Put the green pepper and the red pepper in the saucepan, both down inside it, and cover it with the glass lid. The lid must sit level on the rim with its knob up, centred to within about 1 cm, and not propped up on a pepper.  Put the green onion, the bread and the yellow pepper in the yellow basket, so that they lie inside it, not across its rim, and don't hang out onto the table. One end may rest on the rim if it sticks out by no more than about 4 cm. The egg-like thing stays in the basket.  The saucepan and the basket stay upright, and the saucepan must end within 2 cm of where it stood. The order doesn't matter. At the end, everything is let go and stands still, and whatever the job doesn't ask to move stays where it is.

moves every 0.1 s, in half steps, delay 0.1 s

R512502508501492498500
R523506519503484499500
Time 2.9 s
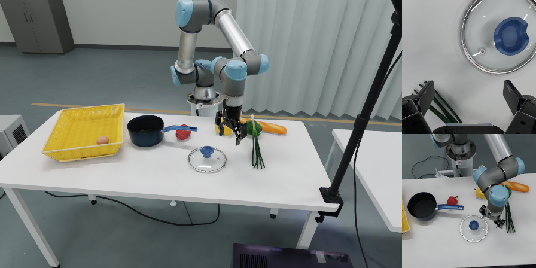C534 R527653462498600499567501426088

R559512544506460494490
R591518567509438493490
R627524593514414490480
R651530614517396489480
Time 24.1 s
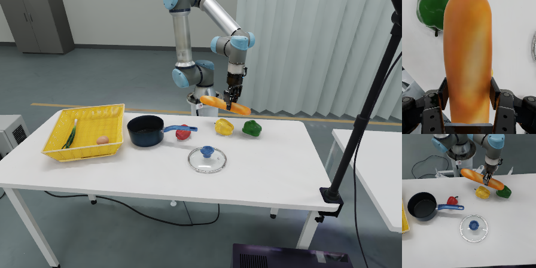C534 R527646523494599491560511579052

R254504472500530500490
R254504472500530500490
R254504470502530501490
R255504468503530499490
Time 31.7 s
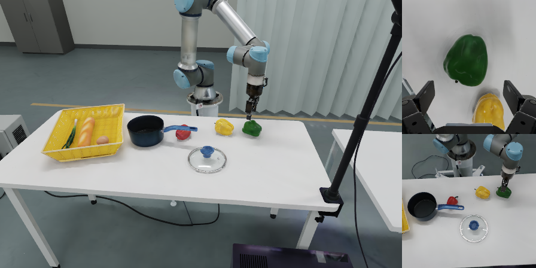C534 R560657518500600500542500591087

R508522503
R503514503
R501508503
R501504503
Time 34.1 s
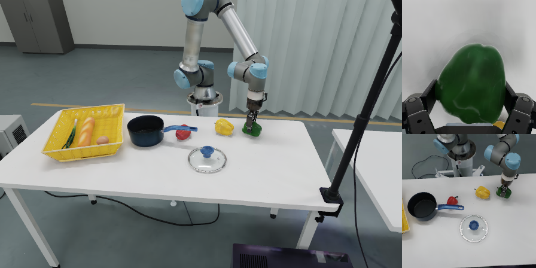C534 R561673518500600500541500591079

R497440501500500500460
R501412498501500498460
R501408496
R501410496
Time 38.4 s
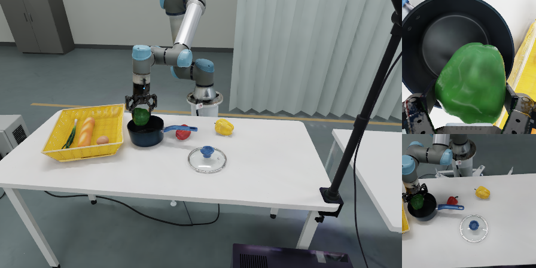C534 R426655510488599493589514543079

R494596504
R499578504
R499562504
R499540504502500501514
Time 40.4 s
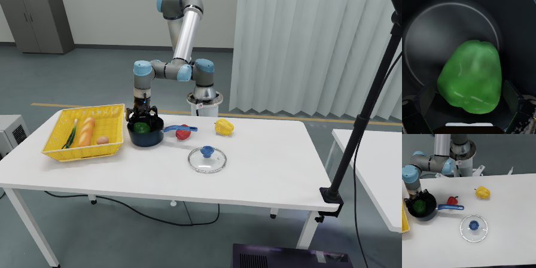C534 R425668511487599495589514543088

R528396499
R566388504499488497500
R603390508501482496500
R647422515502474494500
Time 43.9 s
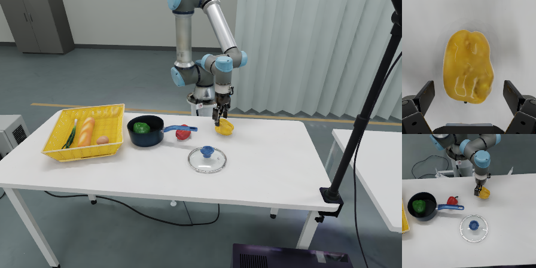C534 R524670522500600500550500586088

R497552501
R497532501500502500460
R498518499500502500460
R498508499500502500460
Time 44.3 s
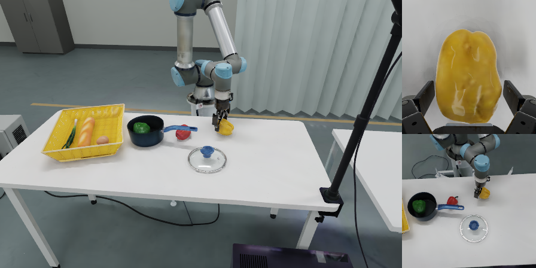C534 R523675522500600500550500586088

hold
R498500499500500500460
R497500501502500501460
R497486501502500501460
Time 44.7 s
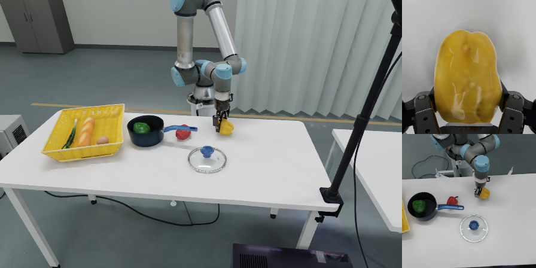C534 R524676522500600500551500586067

R497474501502500501460
R498444499500500500460
R499416496
R499410496
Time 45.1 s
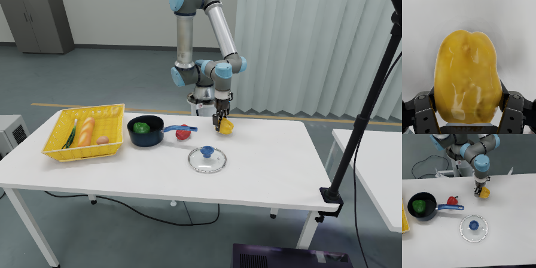C534 R523672523500600501551499586067

R501412498
R501430498
R501446498
R501464498
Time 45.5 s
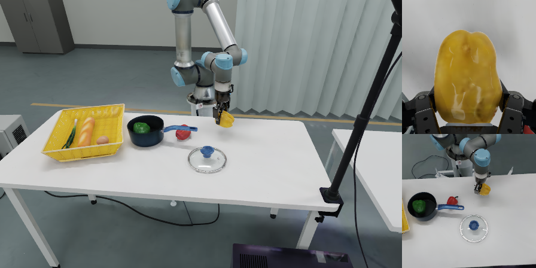C534 R523663523500600500551500586067

R501476498
R501486496
R501490496
R501494496
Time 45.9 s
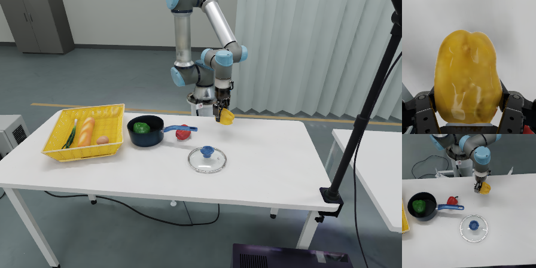C534 R523661523500600500551500586067

R501494498
R501496498
R501496498
hold
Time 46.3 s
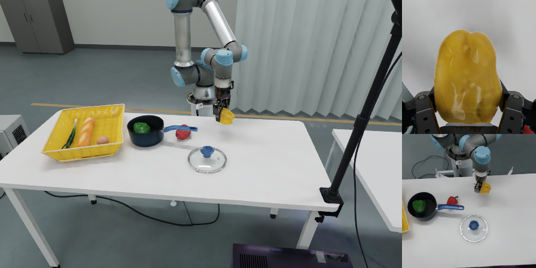C534 R523660522500600500551500586067

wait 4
R496488501
R492474499
R460464499
R431458497
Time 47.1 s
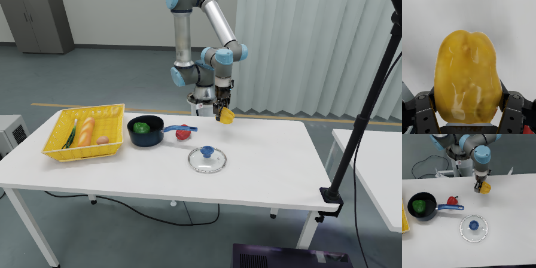C534 R523658522500600500551500586067

R379462496
R336466496500498500490
R303470495
R282472494500496500490
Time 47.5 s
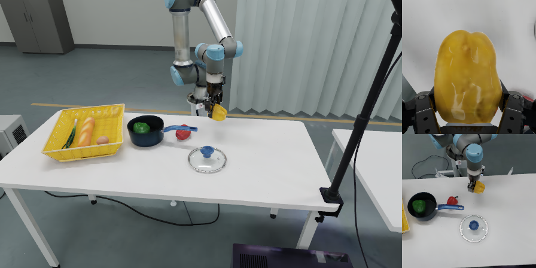C534 R508654521500600500550500586067

R269474494
R264474497
R260476495500496500490
R260476497
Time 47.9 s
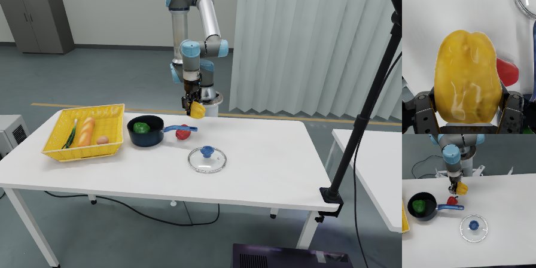C534 R481650520500600500549500587066

R260476497502496501490
R260478497
R260478497502496501490
R258478497
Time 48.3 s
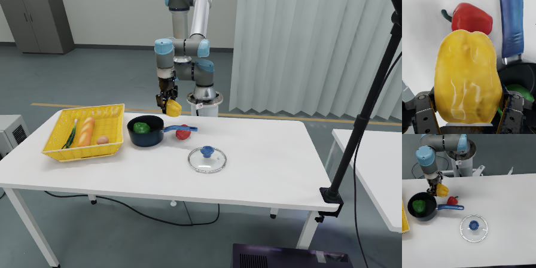C534 R452647519500600500548500588066

R257478498500496500490
R257478498
R257478498500496500490
R257480498
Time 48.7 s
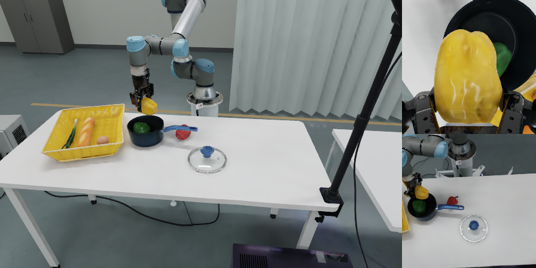C534 R423644518500600500546500589066

R262500498500496500490
R263518499
R291564499
R318604500501496498490
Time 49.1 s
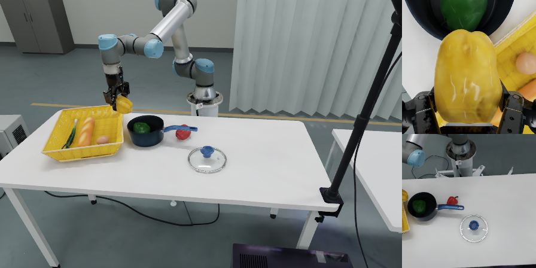C534 R395644518499600500545500589066

R367632500
R404648501
R442636501
R468620502
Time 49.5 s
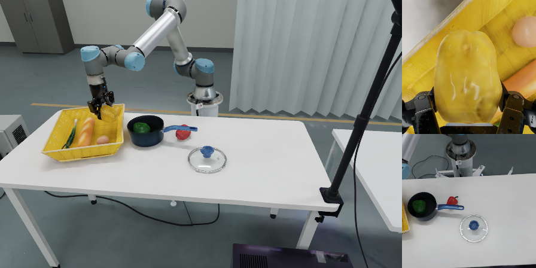C534 R380659517500600500544500590066

R484592503
R494570504
R499544504500500500514
R499528504500500500514
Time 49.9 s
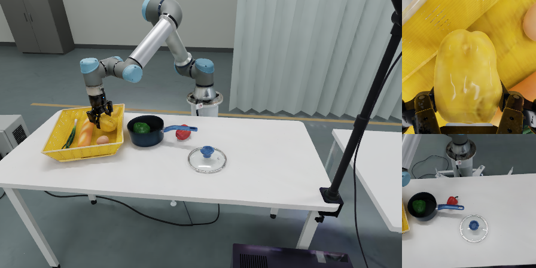C534 R378668517500600500544500590066

R501516504500500500514
R501510504500500500514
R501508504501500498514
R501508504
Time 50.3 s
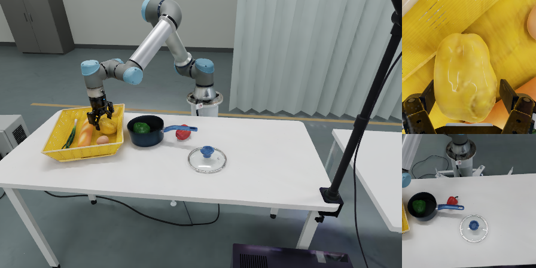C534 R378670517500600500544501590080

R499506502
R499506502
hold
hold
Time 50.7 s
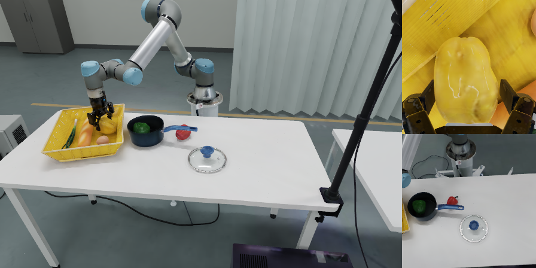C534 R378671518500600500544500590080

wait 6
R502482501
R502466501
R520426498499508502500
R535388497497514503500
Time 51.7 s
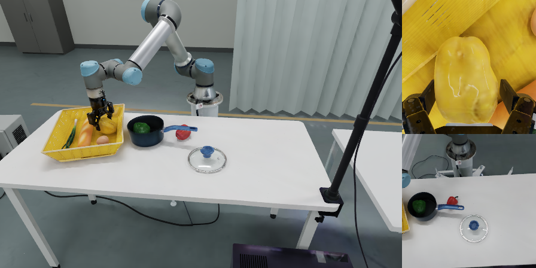C534 R378669518501600500544500590080

R581380492494534504500
R622384489492550506500
R669418489491568507500
R702448485490582509500
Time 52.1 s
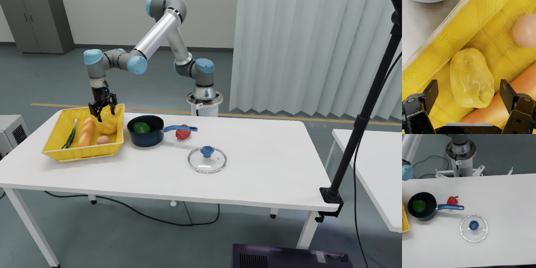C534 R388655517499600498557503582080

R723474484489592513500
R736492484489596513500
R742500486490600516500
R744504487490600516500
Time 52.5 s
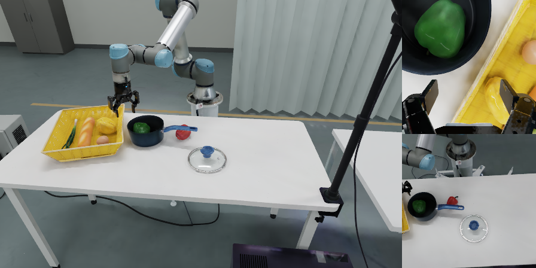C534 R415652514492600496583509555080

R746506488492602516506
R746508488493602519506
R745508490495600520507
R745508490497600520507
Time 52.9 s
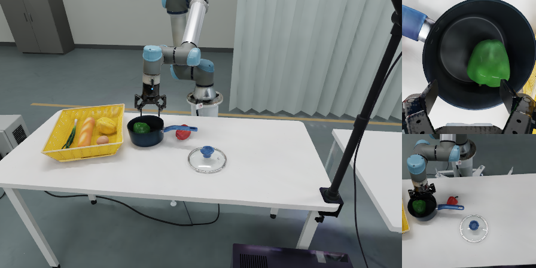C534 R444653512484599498597516516083

R727508492500592519505
R710508492500586517500
R666520496502568513500
R627530495501552511500
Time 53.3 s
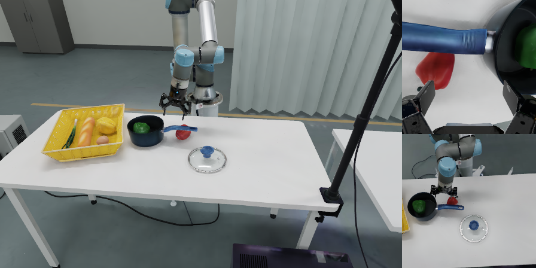C534 R470654511478597506595523479087

R581534498500534506500
R547534497501520504500
R525526500499510502500
R513518500
